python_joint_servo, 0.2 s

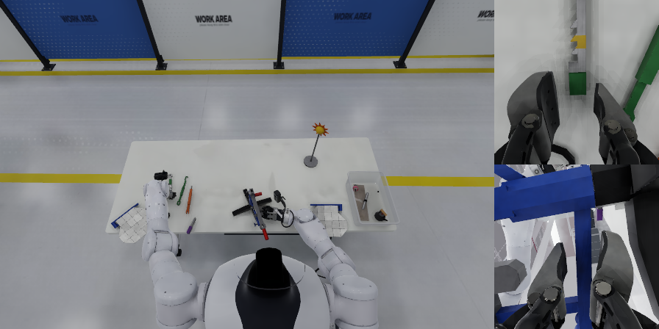R joints -50 -80 49 -37 31 -22 58, 465 27 64, 25 97 -6, -13 -3 -99, 28. L joints 33 -61 -73 -30 59 -9 -56, 561 493 20, 34 7 -94, 17 -99 -1, 31. Camera -94 26 1335, 55 3 -84, 2 -100 -3
right.servo_j([-0.866, -1.401, 0.847, -0.643, 0.539, -0.386, 1.013])
right.gripper.move(0.028)
left.servo_j([0.581, -1.065, -1.268, -0.515, 1.038, -0.154, -0.976])
left.gripper.move(0.031)

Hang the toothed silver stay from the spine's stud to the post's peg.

right.servo_j([-0.859, -1.414, 0.841, -0.631, 0.531, -0.386, 1.004])
right.gripper.move(0.030)
left.servo_j([0.540, -1.083, -1.255, -0.432, 1.051, -0.171, -0.941])
left.gripper.move(0.032)
